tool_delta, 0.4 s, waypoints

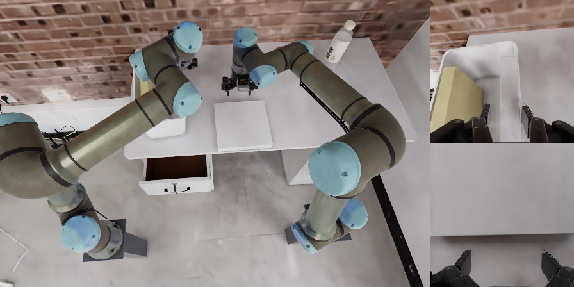R 93 867 678, 0 100 5, -100 0 -5, 88. L -156 704 672, -26 84 47, 96 22 14, 43. Camera 914, -1 89 45, 100 1 0

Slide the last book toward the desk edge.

R500500500 L519499467500500500499
